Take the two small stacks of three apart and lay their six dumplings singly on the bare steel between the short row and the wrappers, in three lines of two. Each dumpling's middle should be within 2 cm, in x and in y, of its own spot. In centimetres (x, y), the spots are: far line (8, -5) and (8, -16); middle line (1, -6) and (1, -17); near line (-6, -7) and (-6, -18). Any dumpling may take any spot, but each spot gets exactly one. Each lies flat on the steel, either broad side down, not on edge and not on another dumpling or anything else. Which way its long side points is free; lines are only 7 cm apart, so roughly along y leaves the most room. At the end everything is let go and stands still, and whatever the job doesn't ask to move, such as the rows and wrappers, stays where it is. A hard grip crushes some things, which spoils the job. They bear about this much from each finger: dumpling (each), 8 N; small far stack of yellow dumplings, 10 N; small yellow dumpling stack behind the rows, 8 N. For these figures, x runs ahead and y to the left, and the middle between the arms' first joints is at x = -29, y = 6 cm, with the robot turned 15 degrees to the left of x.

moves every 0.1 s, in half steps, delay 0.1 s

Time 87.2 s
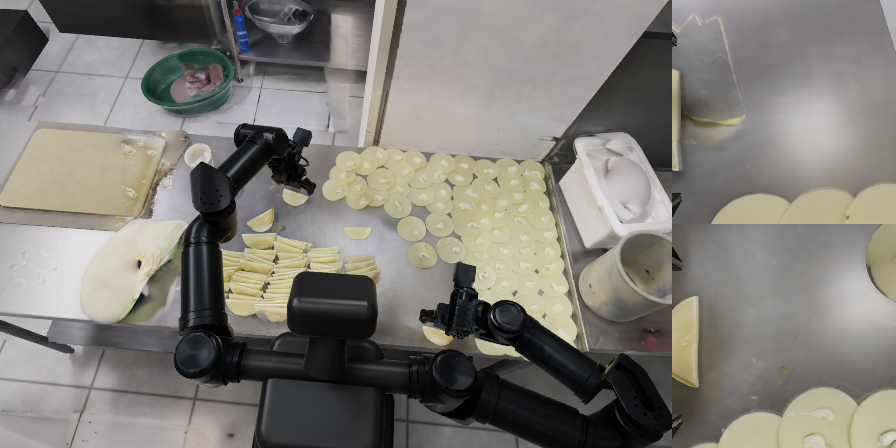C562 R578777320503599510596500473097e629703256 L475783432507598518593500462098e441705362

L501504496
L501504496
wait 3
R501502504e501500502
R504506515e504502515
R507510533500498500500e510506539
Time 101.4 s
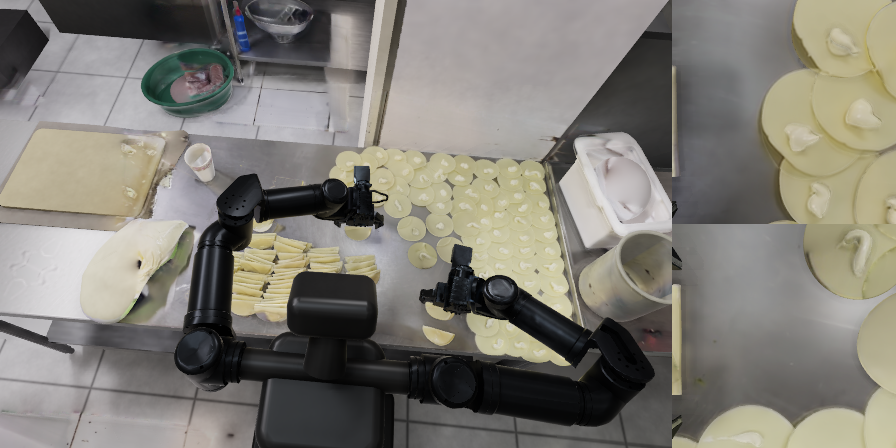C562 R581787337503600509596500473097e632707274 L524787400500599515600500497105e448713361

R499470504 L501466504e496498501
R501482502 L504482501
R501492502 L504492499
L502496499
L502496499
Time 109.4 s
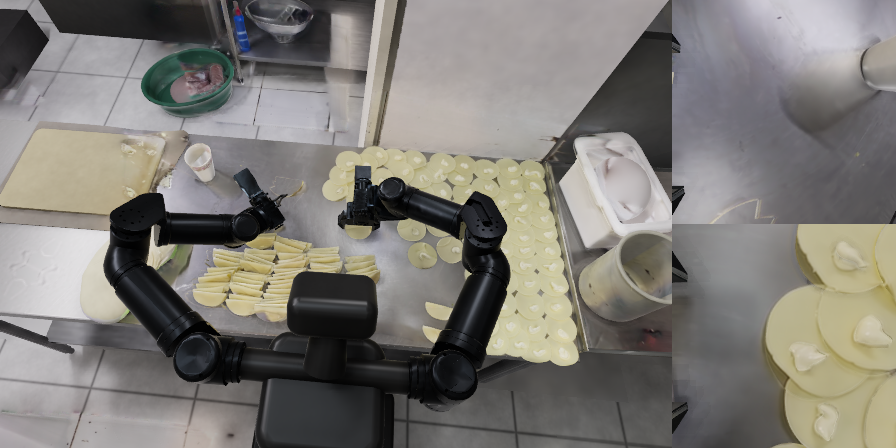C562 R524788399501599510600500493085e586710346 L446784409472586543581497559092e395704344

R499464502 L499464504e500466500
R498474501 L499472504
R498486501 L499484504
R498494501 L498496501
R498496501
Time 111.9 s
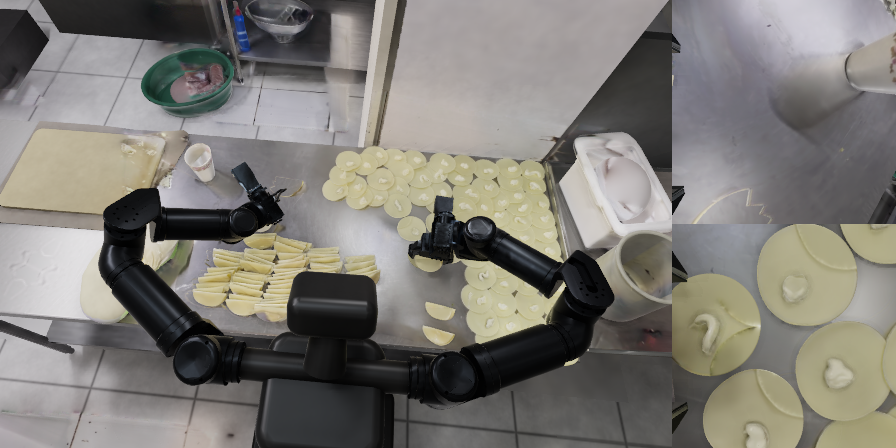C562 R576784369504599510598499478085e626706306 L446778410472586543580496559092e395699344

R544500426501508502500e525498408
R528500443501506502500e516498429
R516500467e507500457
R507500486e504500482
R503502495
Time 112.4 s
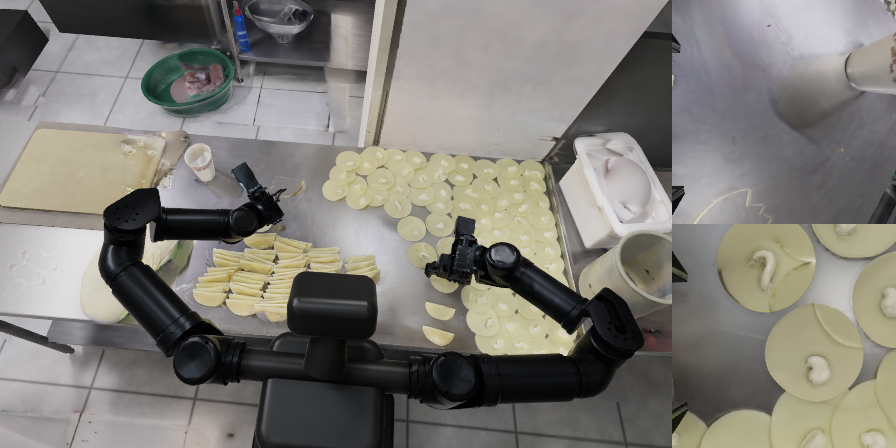C562 R585783355503599510596500473085e631705288 L446778410472586543580496559092e395699344

hold
hold
hold
L522498496498508501500e508500508
L585492484495528503500e531500525
L666484462491554505500e564504547
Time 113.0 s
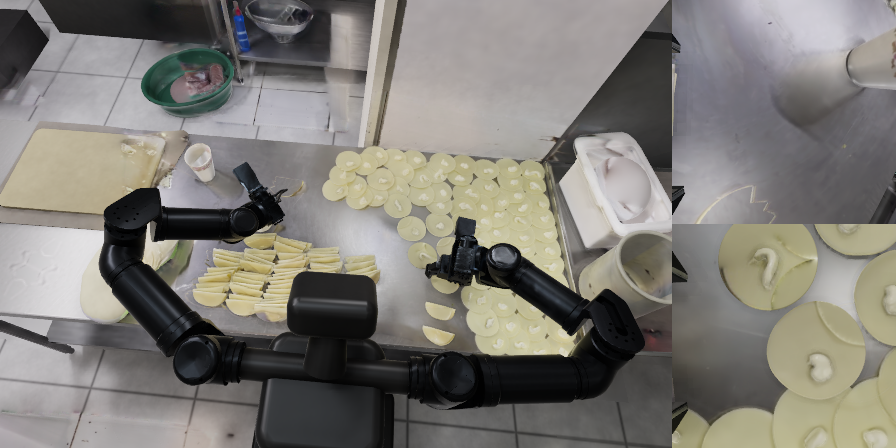C562 R585783355503599510596500473085e631705288 L450777409473586543583498556092e397699345

L729476429489576505500e593510560
L754466391491590505500e612516561
L754458358493596504500e622522554
L728452340497592503500e625526543
L688448344500582500500e615526529
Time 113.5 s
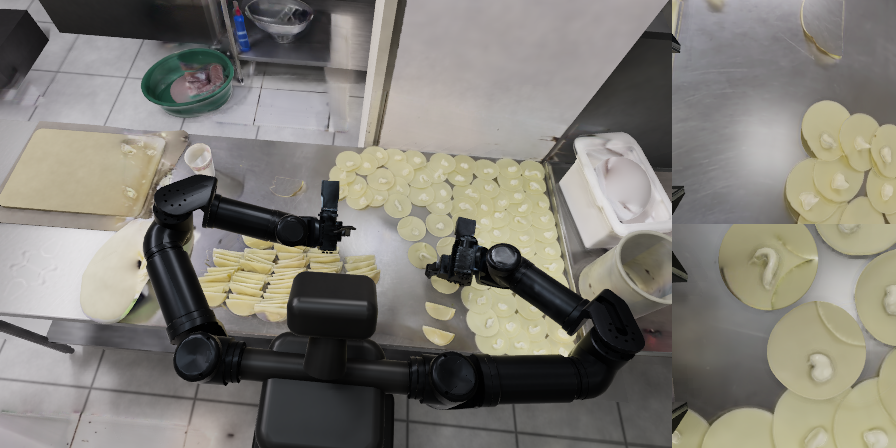C562 R585783355503599510596500473085e631705288 L505769384500589546599506488092e420701358

L637454368501566498500e591522517
L581468416503540495500e556516508
L534486464501516498500e523508502
L510498489
L503502497
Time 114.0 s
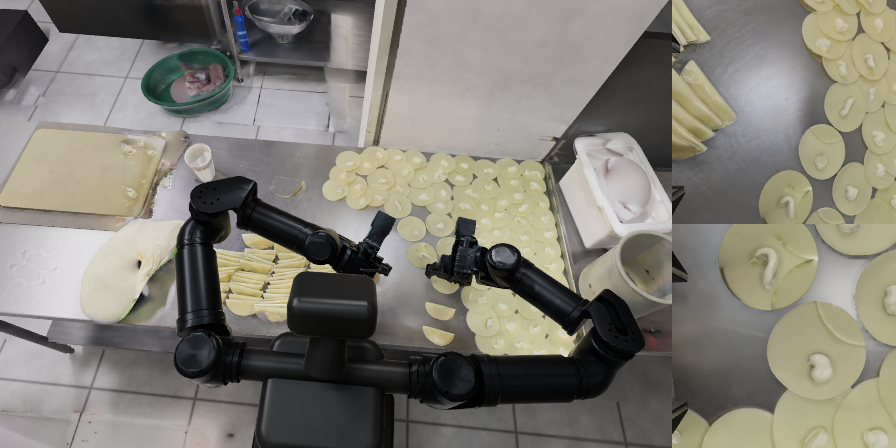C562 R585783355503599510596500473085e631705288 L529761362519588544587506451092e437706361

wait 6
L511512489500506500500e508512500
L541546460501520498500e535542499
L577582417500534494500e564578493
L596604377498544494500e585602484
L598598354498548492500e589608470
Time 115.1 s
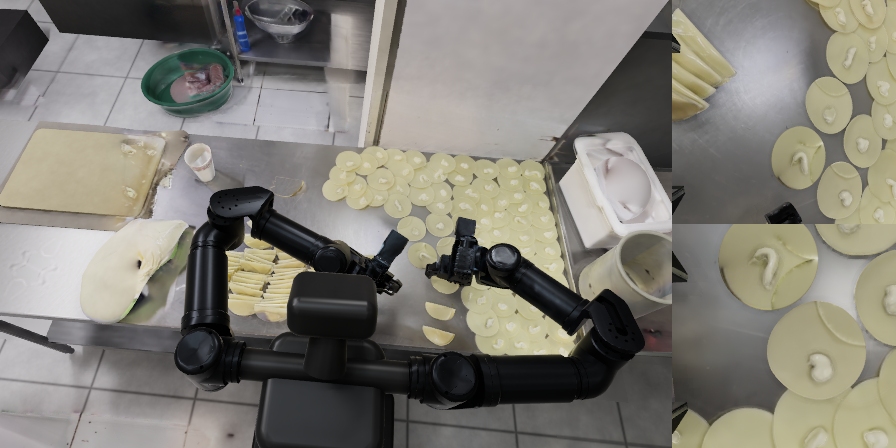C562 R585783355503599510596500473085e631705288 L541771352530586542577504436092e445715361

L583576360497542490500e575594463
L552548399496526493500e548562471
L521522455497510497500e521526486
L504508491
hold
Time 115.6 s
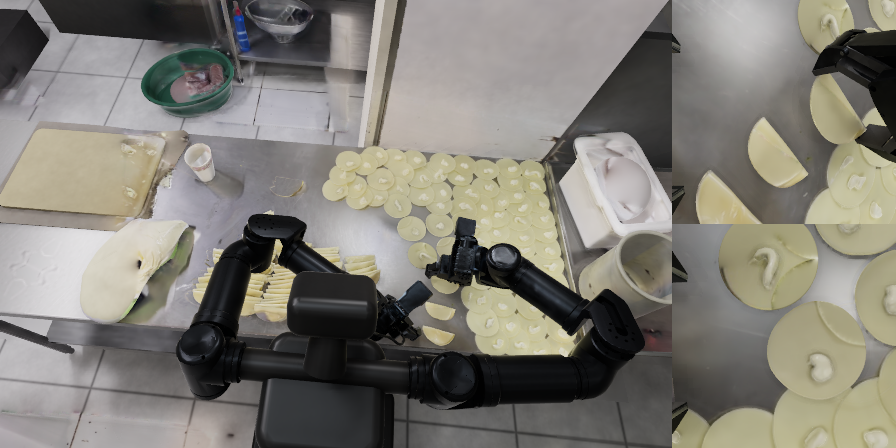C562 R585783355503599510596500473085e631706288 L555784329544584532559499419092e459731355

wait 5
R500512500 L500508500
R500524500 L500516500
R499530498 L498520501
R500528500 L498518501
R500526500 L498516501
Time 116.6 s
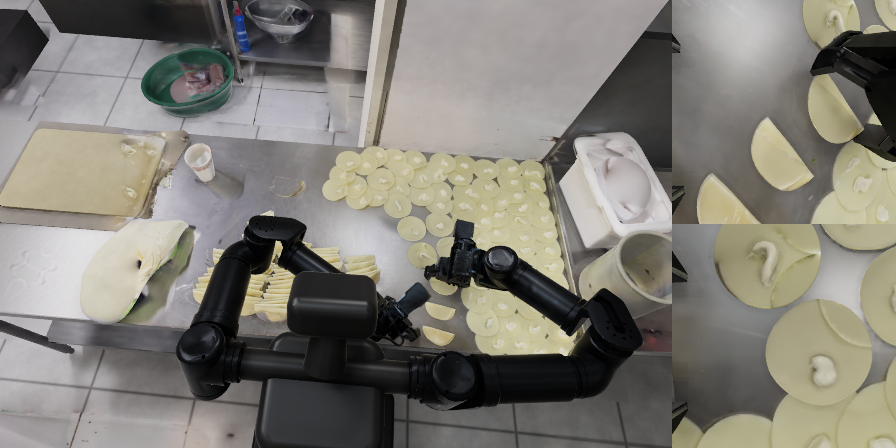C562 R585787355503599511596500473085e631706288 L555787329544584532559500419092e458732355

R500518500 L500510500
R500514500 L498510499
R501512502 L498512499
R500508500500502500514 L498510499501500502509
R500504500500502500513 L498506499501500502509
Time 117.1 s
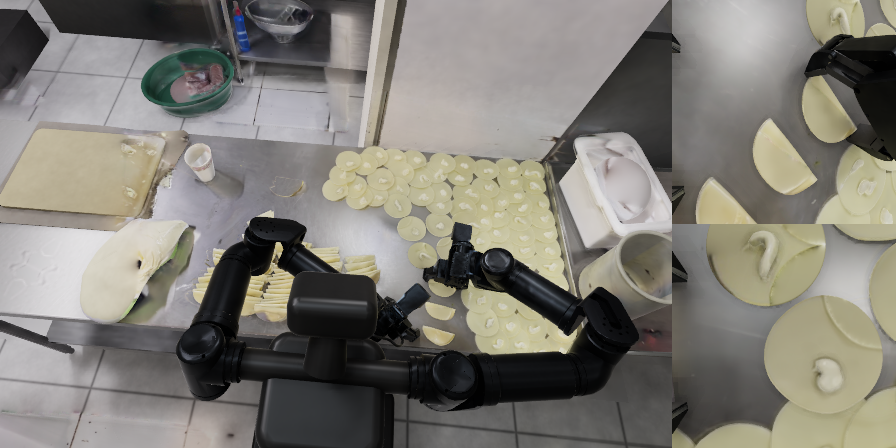C562 R585791355503599510596500473086e631707289 L555789329545583532559500419092e458733354

R500500500500500500510 L499502498500500500507
hold
hold
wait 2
R500488500 L499488498
R500476500 L500476500
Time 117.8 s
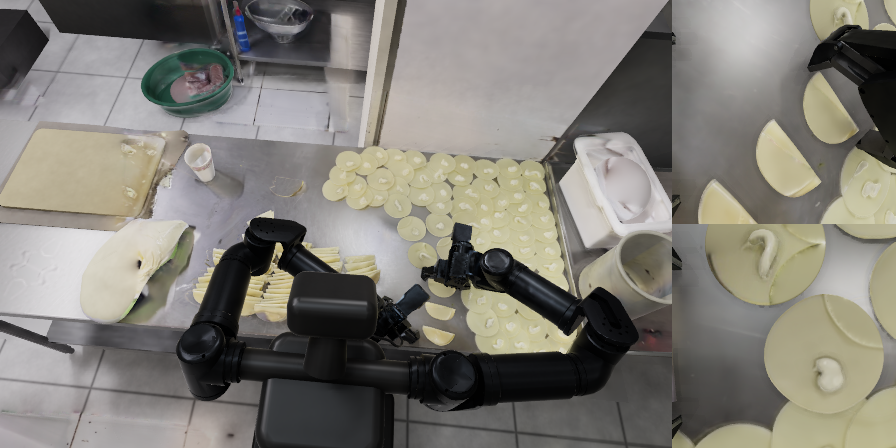C562 R585791355503599510596500473097e631707289 L555789329544584532559500420100e458733354

R501468502 L502466501
R501468502 L503464503
R501468502 L502466501e507470511
R499468502 L503468503e505470511
R499480504 L501480504
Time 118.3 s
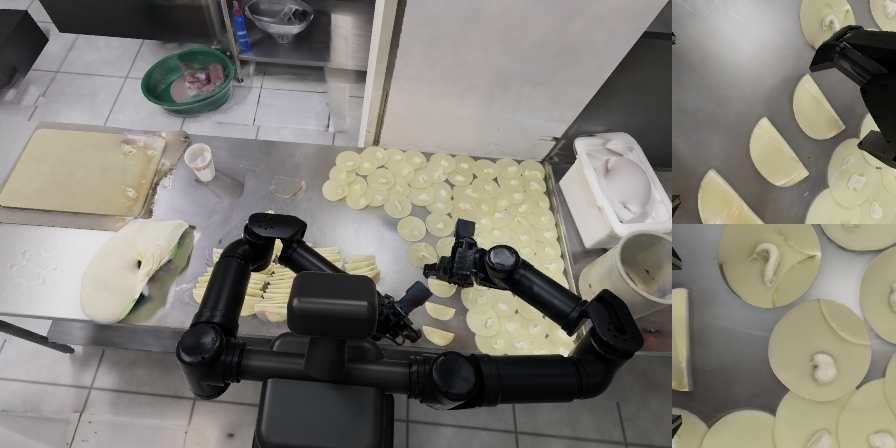C562 R585784355503599510596500473097e631706288 L555783328544584532560499420100e459730356

R499492502 L501490504
L501496502
L501496502
hold
hold
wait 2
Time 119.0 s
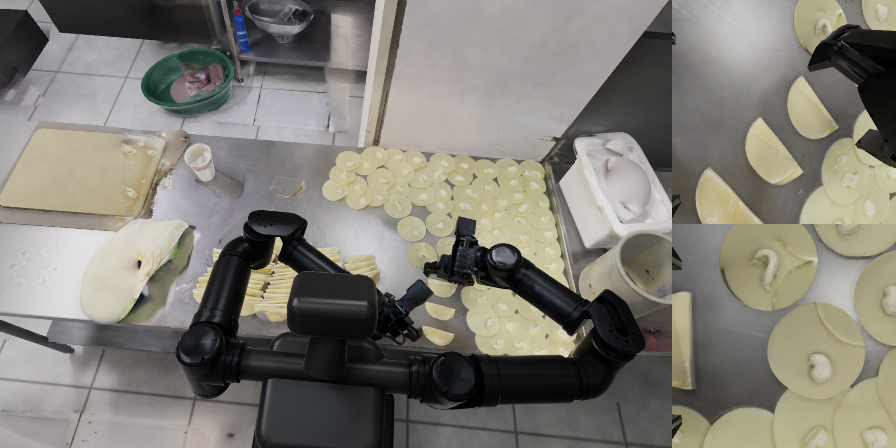C562 R585783355503599510596500473097e631705287 L555781329544584532559500420100e459728356

hold
R510496499e501500496
R536490497e503496481
R571482494e504494460
R597472484501502498500e504494445
R611466474e503496433
R614464461e500496430
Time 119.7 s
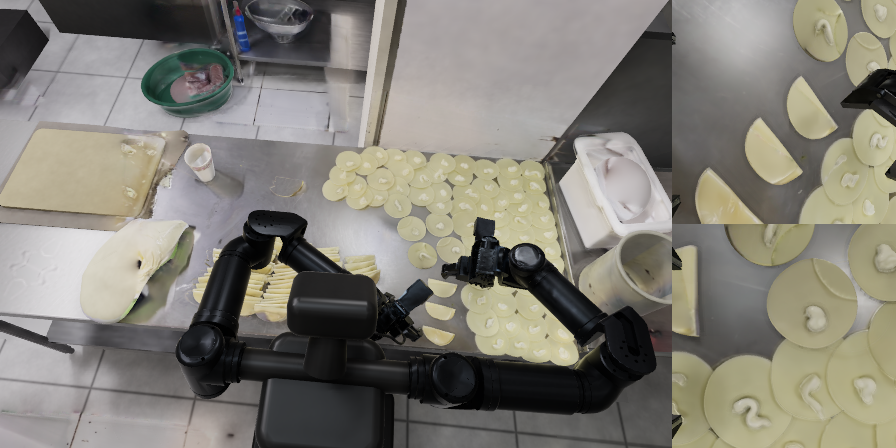C562 R599778351503599510597500475097e632705279 L555781329544584532559500420100e459728356

R604466456e497498435
R582474457501504502500e496500447
R551484472e498502468
R524494489e498502486
R506500498
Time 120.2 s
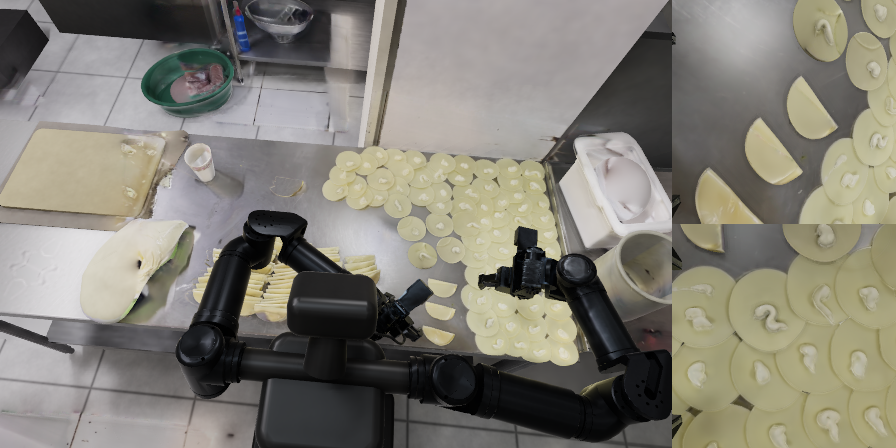C562 R618772342502599510596500473097e632704267 L555781329544584532559500420100e459728356

hold
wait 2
L488500524499494504500e487494506
L453492581496476509500e454480514
L414478643495454514500e415464523
L390462668495444514500e396452522
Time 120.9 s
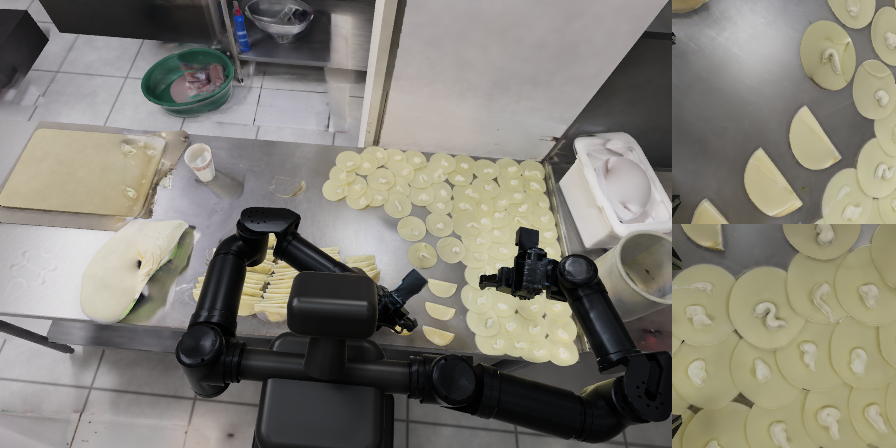C562 R618772342502599510596500473097e632704267 L548780338536587535568501426100e454726358

L391454649494448510500e400452512
L422462602497464505500e429466505
L467480546500484500500e469486500
L492496510
hold
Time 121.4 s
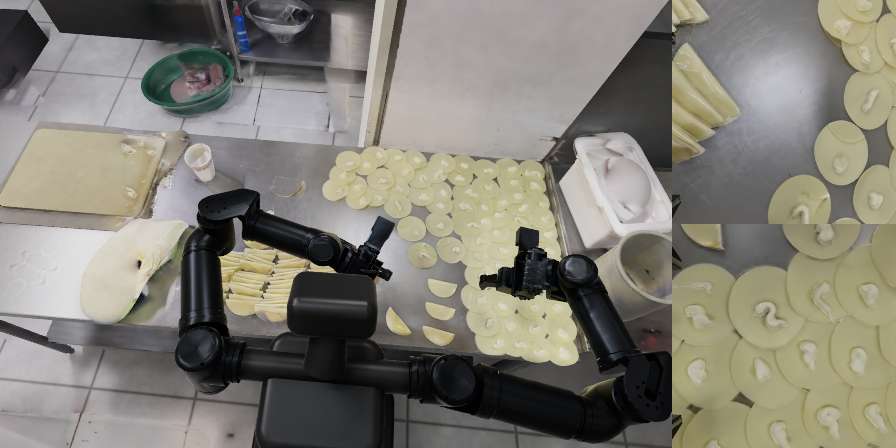C562 R618772342502599510596500473097e632704267 L530773363519590540586504450100e437718360

hold
hold
L486504518498492501500e489498499
L447516558497476503500e460494496
L390526608493452504500e420486488
L331532644491432505500e386480477
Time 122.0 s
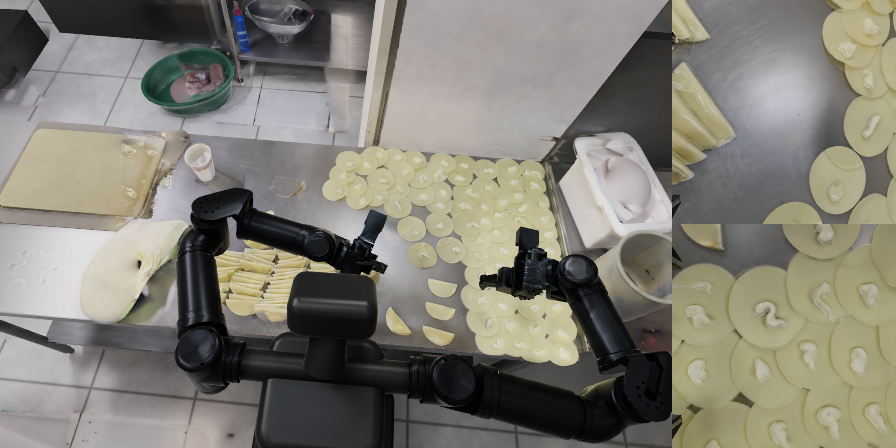C562 R618772342502599510596500473097e632704267 L523774370514591540592503460100e431717359

L286530659493418504500e370476462
L253526646495412503500e368474446
L242518619496414501500e375474436
L258512585498422499500e393478431
L303506553499438498500e419484439
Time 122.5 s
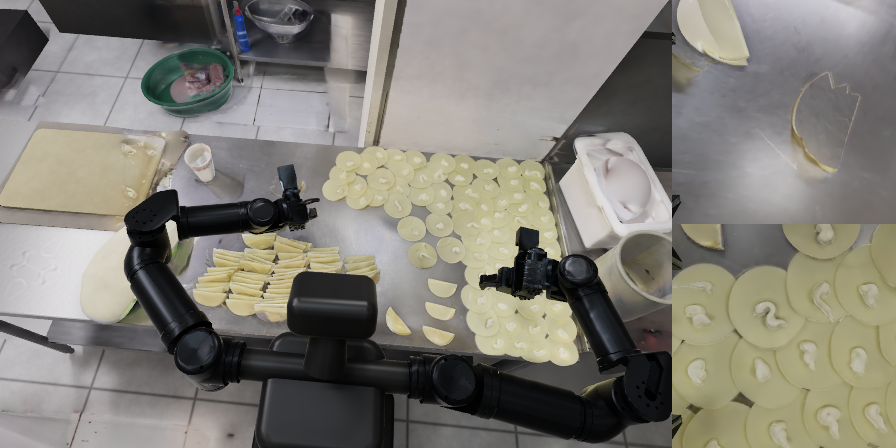C562 R618772342502599510596500473097e632704267 L468781404486593534595503530100e402712349

L376502525499460498500e452490459
L448500508500484500500e481496482
L488500501
hold
hold
